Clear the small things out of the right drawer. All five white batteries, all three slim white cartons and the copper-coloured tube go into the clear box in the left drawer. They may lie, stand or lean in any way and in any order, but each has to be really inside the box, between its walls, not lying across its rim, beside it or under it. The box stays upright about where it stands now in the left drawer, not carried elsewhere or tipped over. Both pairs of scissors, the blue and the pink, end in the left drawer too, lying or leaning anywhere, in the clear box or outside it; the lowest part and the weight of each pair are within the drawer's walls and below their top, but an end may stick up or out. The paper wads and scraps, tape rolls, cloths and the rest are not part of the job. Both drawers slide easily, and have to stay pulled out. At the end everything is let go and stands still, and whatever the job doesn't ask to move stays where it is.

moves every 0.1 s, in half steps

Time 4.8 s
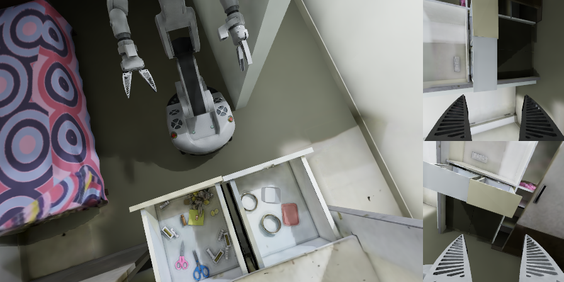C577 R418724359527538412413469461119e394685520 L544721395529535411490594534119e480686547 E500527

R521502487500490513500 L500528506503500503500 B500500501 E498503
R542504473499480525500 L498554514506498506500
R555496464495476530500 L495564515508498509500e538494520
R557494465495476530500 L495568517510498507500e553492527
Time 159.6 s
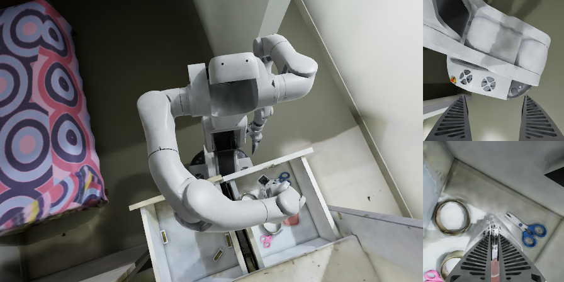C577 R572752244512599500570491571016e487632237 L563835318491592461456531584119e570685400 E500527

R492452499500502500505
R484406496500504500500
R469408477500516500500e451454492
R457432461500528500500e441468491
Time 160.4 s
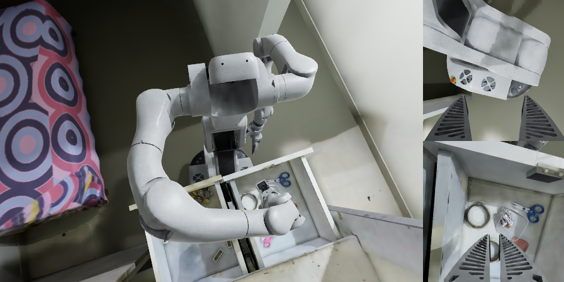C577 R560729233512599499588490546019e471619236 L563835318491592461456531584119e570685400 E500527

R449468452502534500500
R449470450502534500500
R449472450502534500500
R449474450500534500500
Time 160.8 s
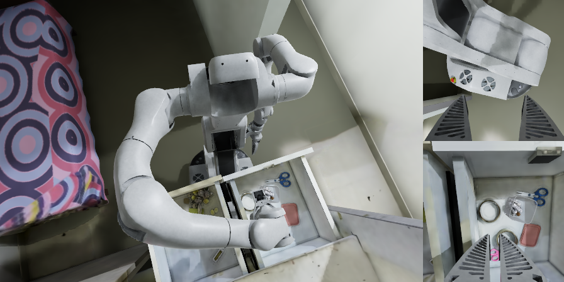C577 R552724225511599498596490527019e462616236 L563835318491592461456531584119e570685400 E500527

R447478449500534502500
R447482449502534500500
R447486449502532500500
R447488449502532500500
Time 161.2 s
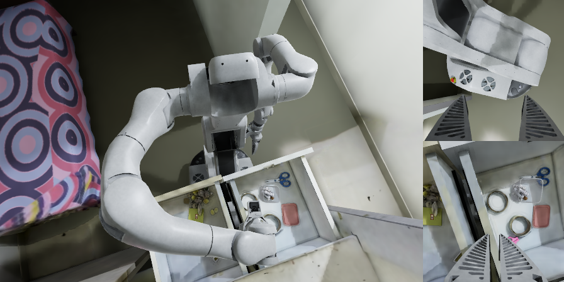C577 R541720213510599496599490501019e453613238 L563835318491592461456531584119e570685400 E500527

R447492449502534500500
R447494447502534500500
R447498447502534500500
R448502445500534498500
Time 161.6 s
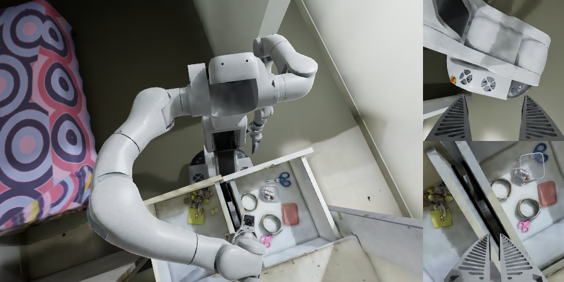C577 R530719203509599494597490478019e447614239 L563835318491592461456531584119e570685400 E500527

R450510446500534498500
R451514448502534498500
R453522450502534498500e488504502
R453528452502534498500e490506500
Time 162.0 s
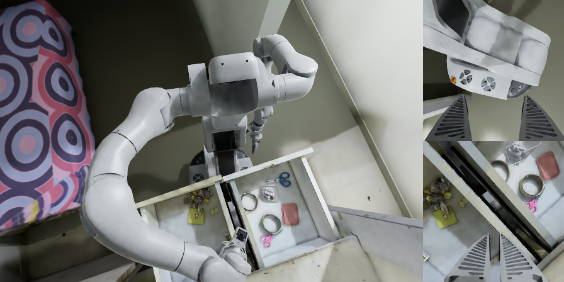C577 R522722194508599493590490459019e443615239 L563835318491592461456531584119e570685400 E500527

R461530452500534500500
R463538454500534498500
R464550460502522498500
R465554462502510500500
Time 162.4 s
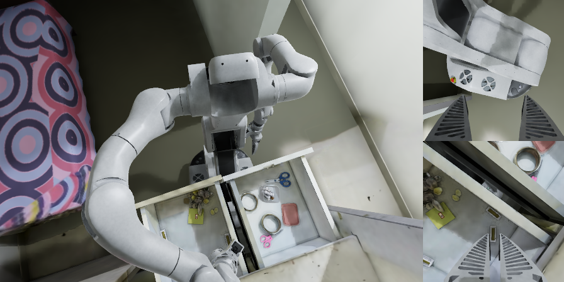C577 R514730183508599491579488440019e441619238 L563835318491592461456531584119e570685400 E500527

R479536481
R484536487
R485538481
R482542483
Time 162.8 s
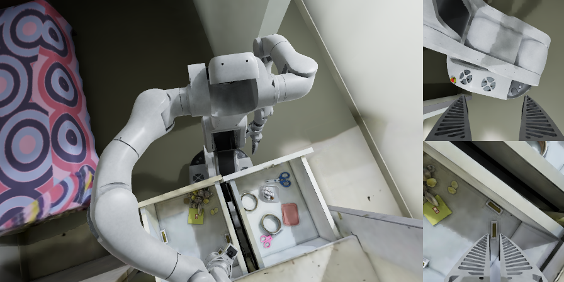C577 R510737178508599491579489440019e441624237 L563835318491592461456531584119e570685400 E500527

R489526492
R492524497
R496526497
R496526499
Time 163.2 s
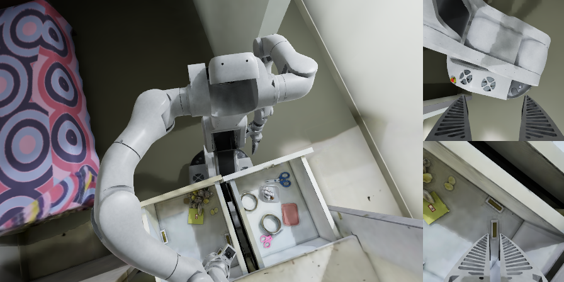C577 R509741177508599491579489440019e442627236 L563835318491592461456531584119e570685400 E500527

R496522499
R496518499
R496516499
R496516499
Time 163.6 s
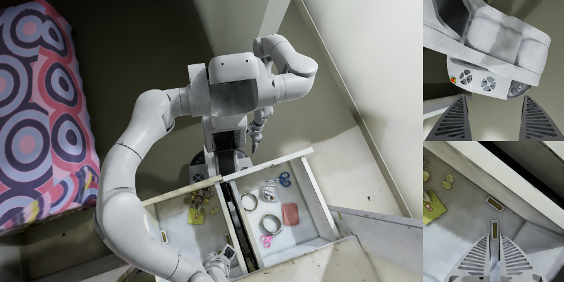C577 R509744176508599491579489440019e442629235 L563835318491592461456531584119e570685400 E500527

R496516499
R496516499
R496512501
R498508502
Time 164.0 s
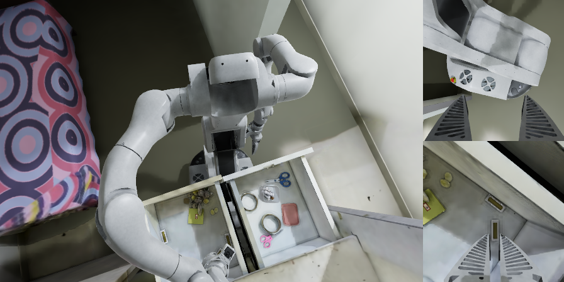C577 R509746176508599491579489440019e442630235 L563835318491592461456531584119e570685400 E500527

R498504502
R498504502
R497504504
R498504502
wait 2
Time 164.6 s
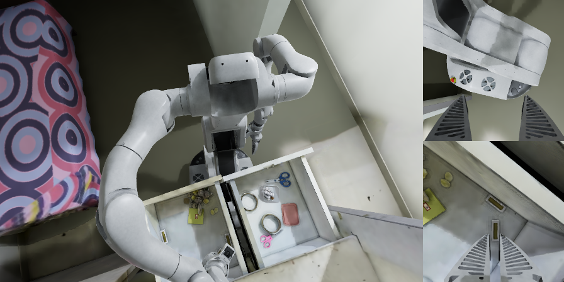C577 R509746176507599492579489440019e443630235 L563835318491592461456531584119e570685400 E500527

hold
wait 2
R505524497500500500518
R511546494500500500518
R509538497502500500510
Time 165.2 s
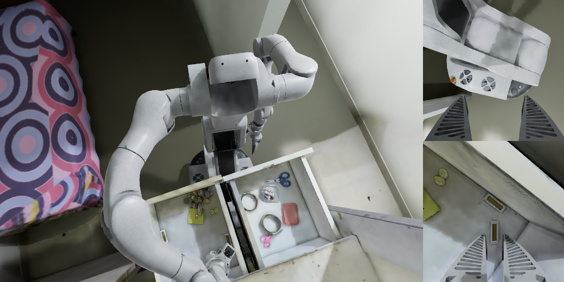C577 R510750175507599491579489440034e444633234 L563835318491592461456531584119e570685400 E500527

R504532501
R504532499
R506534499
R504526501
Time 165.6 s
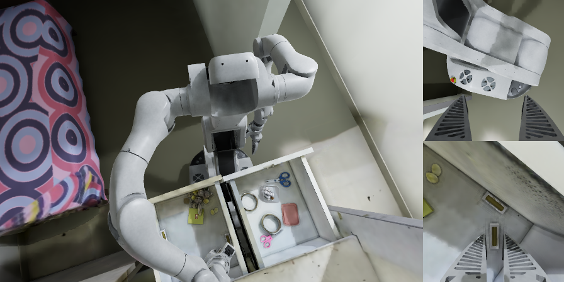C577 R510757174507599492579489440035e446637233 L563835318491592461456531584119e570685400 E500527

R502522500
R502518498
R502516500
R500512500
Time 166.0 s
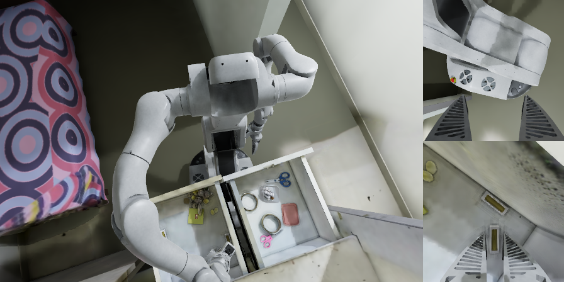C577 R511761174507599492579489440035e447640233 L563835318491592461456531584119e570685400 E500527

R500512500
R500512500
R500512500e496516499
R500508500e496514499
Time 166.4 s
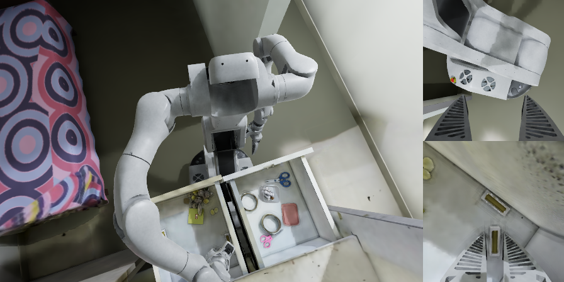C577 R511763174507599492580489441035e447642233 L563835318491592461456531584119e570685400 E500527

hold
hold
R501496496
hold
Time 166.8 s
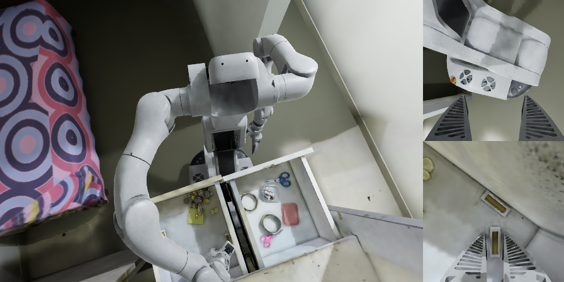C577 R511763174507599492579489440035e447642233 L563835318491592461456531584119e570685400 E500527

hold
hold
hold
R500500500500500500465
R500500500500500500465
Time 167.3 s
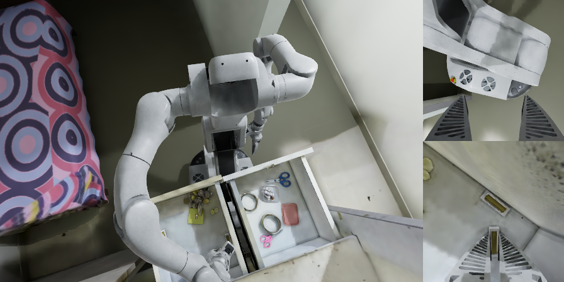C577 R511763174507599492579489440014e447642233 L563835318491592461456531584119e570685400 E500527

R500500500500500500484
R500500500500500500488
R500500500500500500488
R500500500500500500488
R501454506500496500490
R500406510500492500490
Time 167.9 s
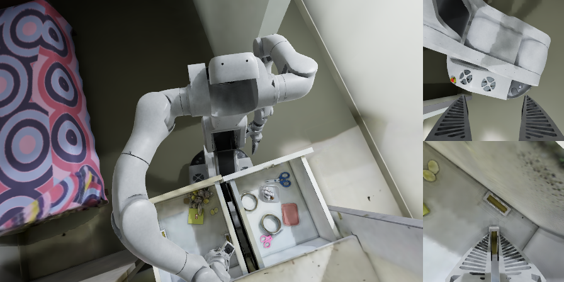C577 R510758175507600493580490441013e446639233 L563835318491592461456531584119e570685400 E500527

R511382518498484500490
R520382529498476502490
R523382536500472502490e486446514
R523384534500472502490e488450514
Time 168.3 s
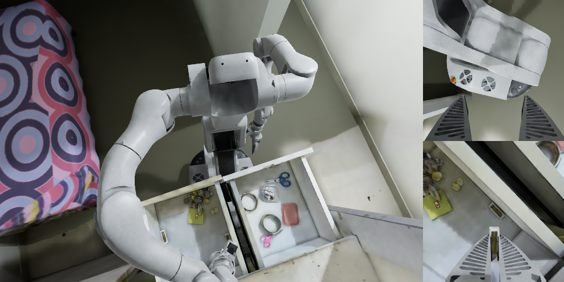C577 R513738180506600493588491453013e443628235 L563835318491592461456531584119e570685400 E500527

R524396542500474502490
R535398550500472502490
R541414553500472502490
R543434553500472502490
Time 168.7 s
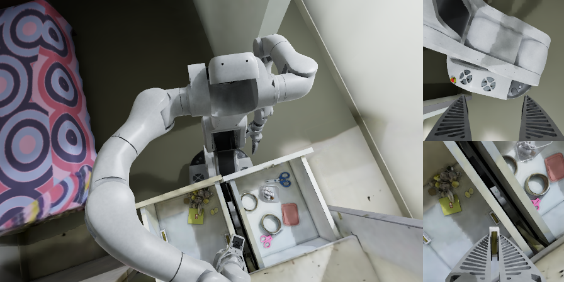C577 R518719188505600494595493470013e443619238 L563835318491592461456531584119e570685400 E500527

R544456555502472502490
R544468555502472502490e535456509
R546482556502472502490e539456510
R548486554499472504490
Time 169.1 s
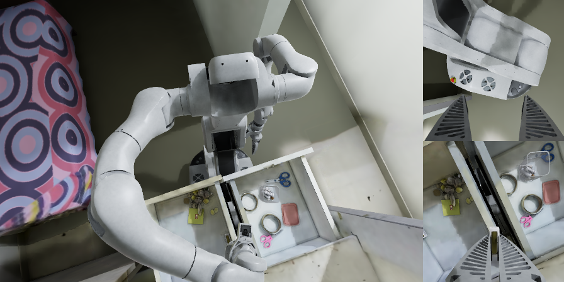C577 R528712199505600495599495490013e450611239 L563835318491592461456531584119e570685400 E500527

R550498556501472504490
R552504558502472502490
R548510558502472502490e544482505
R548514558502470502490e547482507
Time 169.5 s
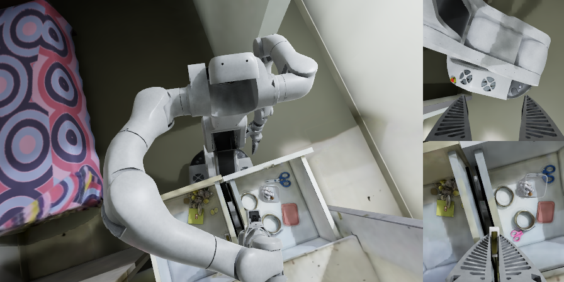C577 R538712210504600496600496509013e458609239 L563835318491592461456531584119e570685400 E500527

R544514555501470504490
R544516553502472502490
R549520552502472502490
R546524554502472502490
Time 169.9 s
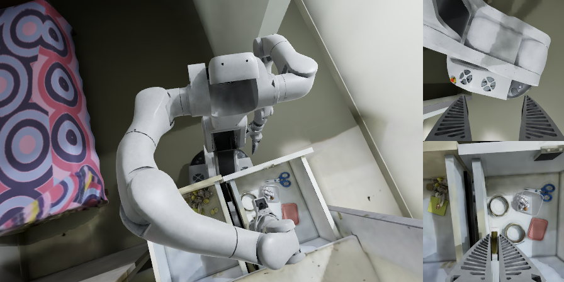C577 R548715220503600497596498528013e467609239 L563835318491592461456531584119e570685400 E500527

R546526556502472502490e554504504
R544526555504472503490e556506506
R541528551501472504490
R543530551502472502490
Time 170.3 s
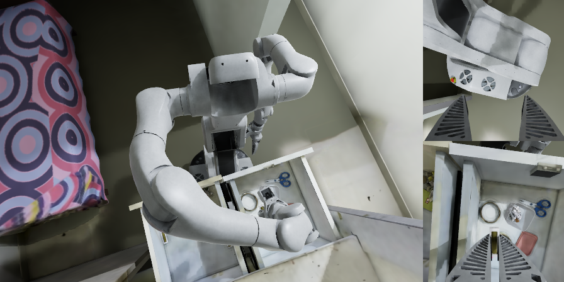C577 R557720229502600498589499545013e477611240 L563835318491592461456531584119e570685400 E500527

R544530555504472503490
R543532553504472503490
R525522534502482502490
R521518534502484502490
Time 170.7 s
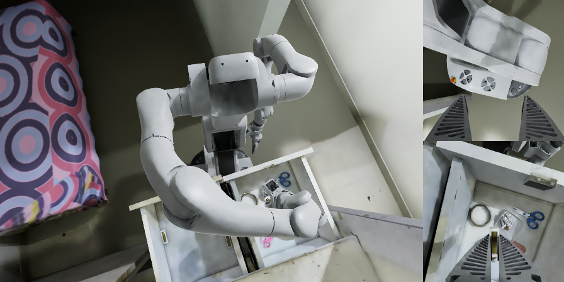C577 R564725236501600499581500558013e486616241 L563835318491592461456531584119e570685400 E500527

R525518532502482500490
R525520534502482500490
R514514524502490502490
R509514520502492502490
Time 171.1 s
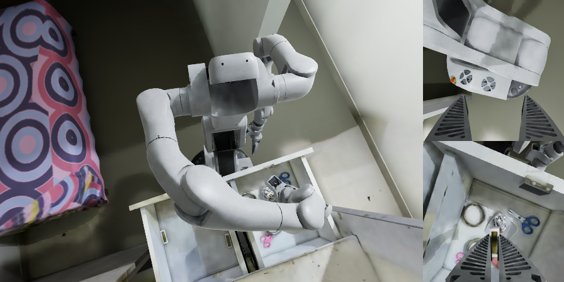C577 R568727240501600499576500565013e490619241 L563835318491592461456531584119e570685400 E500527

R507516517502494500490
R507518517502494500490
R506516513e507524495
R506512513502494500490e505524495
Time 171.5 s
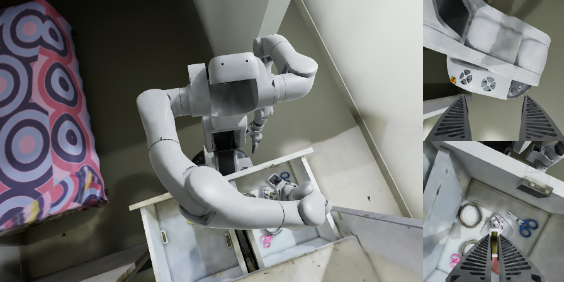C577 R570730243500600500573500568013e492622241 L563835318491592461456531584119e570685400 E500527

R503512509
R503510509
R502510510502496500490
R503510509
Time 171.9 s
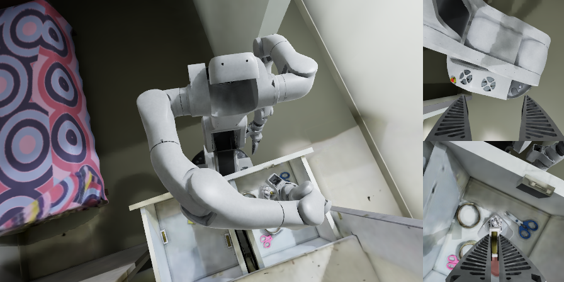C577 R571732243500600500573499569013e493624241 L563835318491592461456531584119e570685400 E500527

R503506509
R501504506
R499502506
R499502506
R499500506
R499500506
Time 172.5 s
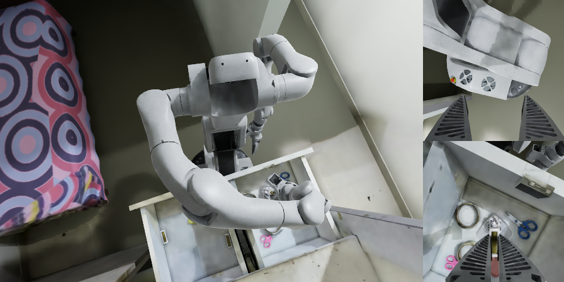C577 R571733244501600501572499569013e493625241 L563835318491592461456531584119e570685400 E500527

R497500504
hold
hold
hold
R498524502500498502490
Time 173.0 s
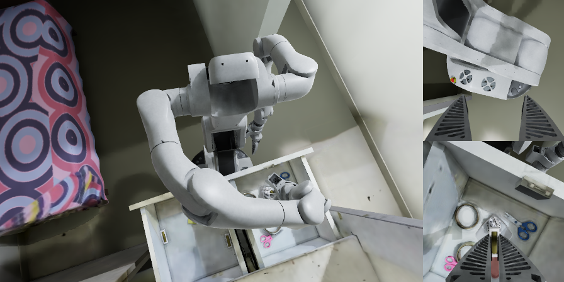C577 R571733245500600501572499570013e493626241 L563835318491592461456531584119e570685400 E500527

R493546503
R493556503
R498548502e498544490
R500540500e498546490
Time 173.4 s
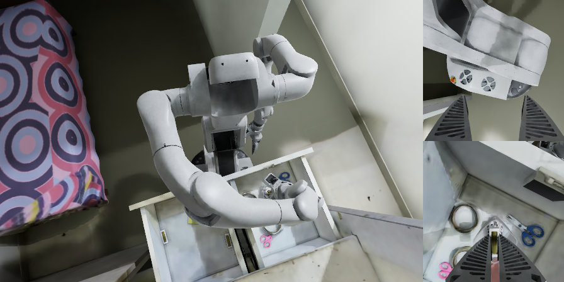C577 R570741245499600500571500571013e494631240 L563835318491592461456531584119e570685400 E500527

R500524502
R502518498
R505518495
R505520497
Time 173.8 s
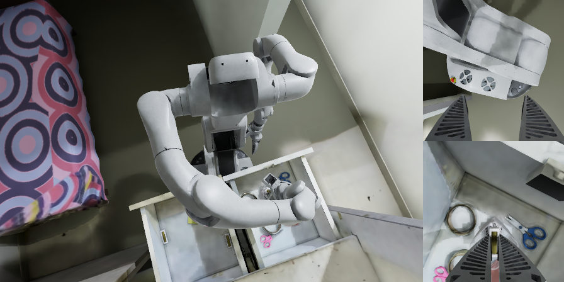C577 R571746245500600501571499571013e494635239 L563835318491592461456531584119e570685400 E500527

R501518496
R501516496e497524495
R501516494e497526495
R503514496
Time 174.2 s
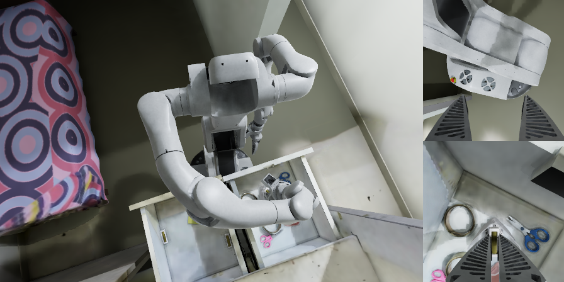C577 R570749245499600501571500571013e494639239 L563835318491592461456531584119e570685400 E500527

R503512494
R503508494
R501506496
R500504498
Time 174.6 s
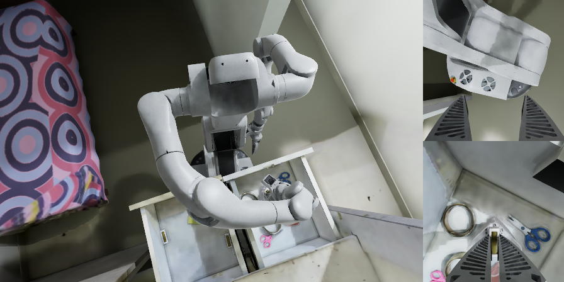C577 R571750245500600501571499571013e494640239 L563835318491592461456531584119e570685400 E500527

hold
hold
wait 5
R500498500498498500514
R500496500498498500513
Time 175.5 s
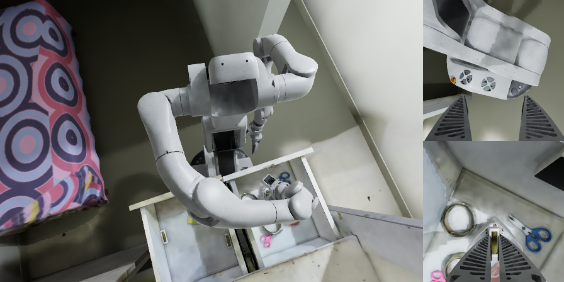C577 R571750245500600500571500571018e494639239 L563835318491592461456531584119e570685400 E500527

R494450499500498500511
R488406498
R467410489498492502500
R447436476497484504500
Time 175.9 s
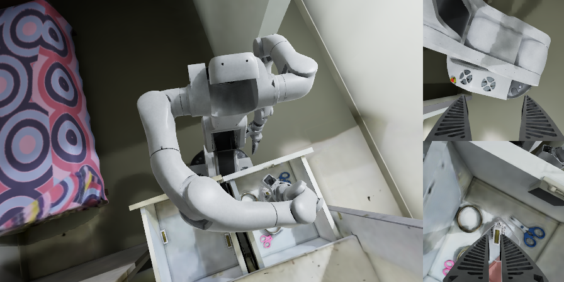C577 R567738244499600500569501572024e491632238 L563835318491592461456531584119e570685400 E500527

R441450475499482506500
R442456471497484506500
R443460473497482504500
R443460473497482504500e466456499
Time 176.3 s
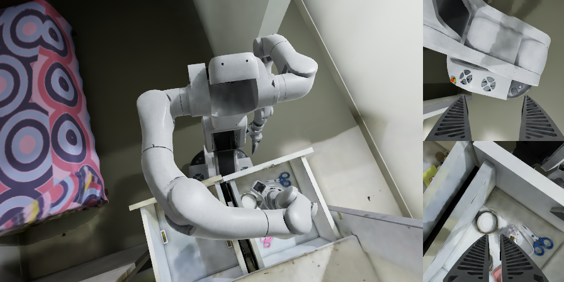C577 R554730238495600499559504581024e483625237 L563835318491592461456531584119e570685400 E500527

R441462475499484504500e467458501
R438462470497484506500
R437466472499482506500
R437470472499482506500
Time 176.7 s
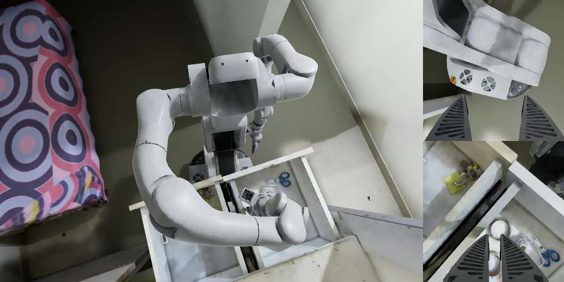C577 R541724232491600497549508587024e476620236 L563835318491592461456531584119e570685400 E500527

R439472475499484504500
R439474477501484504500
R437478476501482506500
R435482474501482506500
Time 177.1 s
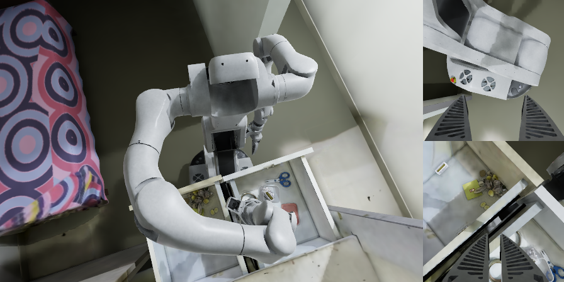C577 R529719227487599495538510592024e469619235 L563835318491592461456531584119e570685400 E500527

R435492476501484504500
R435498476501484504500
R435504478501484506500
R427496473499482508500e476430527
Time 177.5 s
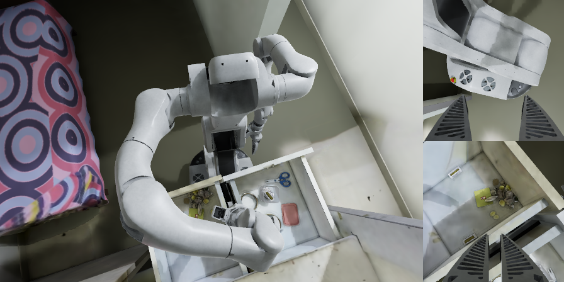C577 R516721222484599494527510596024e463616236 L563835318491592461456531584119e570685400 E500527

R427498473501482506500e469452520
R435502474501484506500
R439510475501484506500
R435514478501484506500
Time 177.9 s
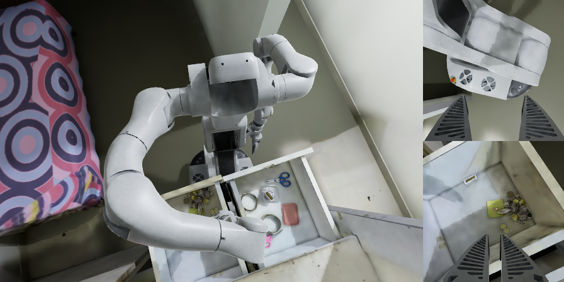C577 R504722216481598492515511598024e457611238 L563835318491592461456531584119e570685400 E500527

R432518482503486507500
R432520484503486507500e455504505
R434522484503486507500e458498508
R442520479503484505500
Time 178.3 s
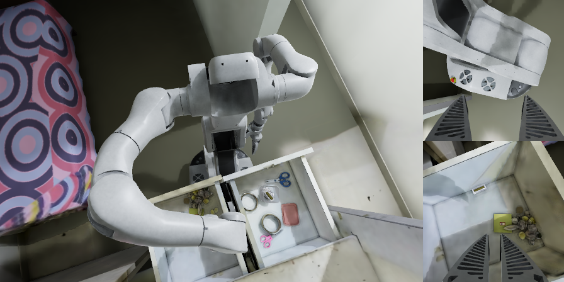C577 R489727210476597491502510599024e448612239 L563835318491592461456531584119e570685400 E500527

R443520477503484505500
R442520481501484504500e473474520
R442520479501484506500e480464523
R450514470501484506500
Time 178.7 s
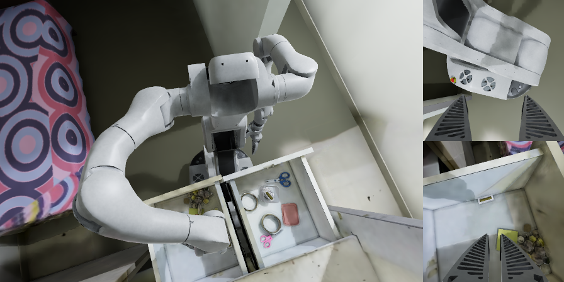C577 R476732205472596490491508599024e442609242 L563835318491592461456531584119e570685400 E500527

R447516474501484504500
R445518475501484504500
R445520477503484505500e480490513
R447520478503484507500
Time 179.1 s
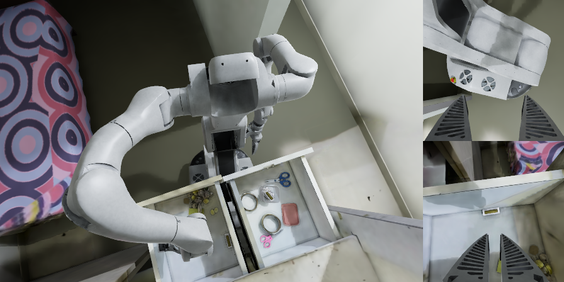C577 R463737200469594488479505598024e437608245 L563835318491592461456531584119e570685400 E500527

R472508486502490502500
R476508486502492502500
R466512483501492504500
R466512485501492504500
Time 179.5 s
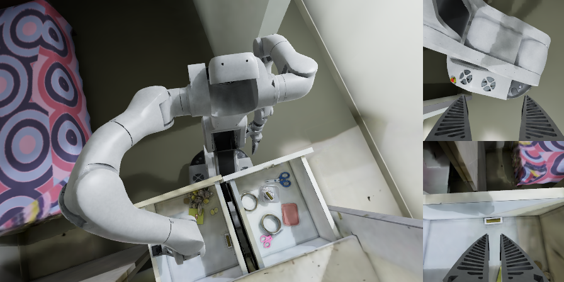C577 R456740197467594488473503596024e436607245 L563835318491592461456531584119e570685400 E500527

R483506491
R491510495
R489514492500498500500
R489516494
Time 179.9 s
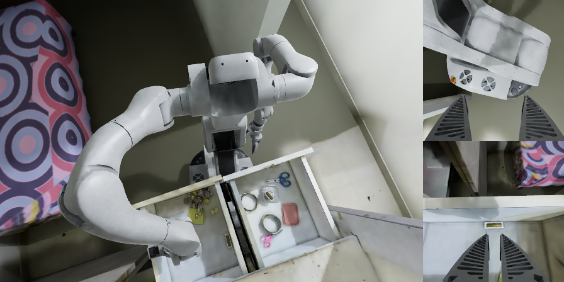C577 R453742196467593487471503596024e435608245 L563835318491592461456531584119e570685400 E500527

R493514495500498500500
R493512495
R495510495
R495510495500498500500
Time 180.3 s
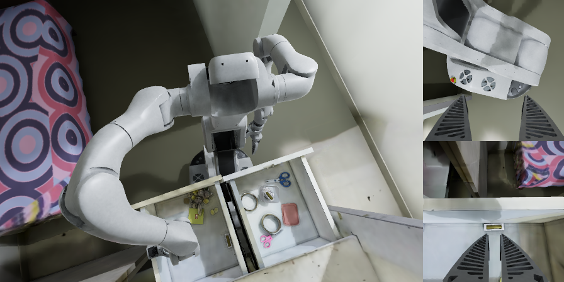C577 R452744195466593487470502595024e434610245 L563835318491592461456531584119e570685400 E500527

R495510495
R495508495e486516498
R496506497e486516500
R500502502
